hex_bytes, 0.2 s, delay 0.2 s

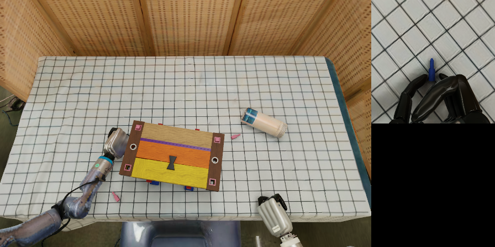R 309 842 27, 22 94 27, -65 -6 76, 22, tips -21 100 107, -40 121 134, -40 85 90, -52 87 72, -66 87 59. L -291 844 262, -29 94 18, 62 4 78, 22, tips 15 97 108, 39 117 135, 33 85 81, 45 87 64, 61 89 53. Camera 850, -1 93 38, 100 1 0

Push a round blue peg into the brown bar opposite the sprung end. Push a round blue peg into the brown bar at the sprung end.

8077FC811806811802FFF81080D7D78077B27E38008008008008008008008008007FC7FE8067FD7F380AFFF7F180D7D67F77B17E0800800800800800800800800800
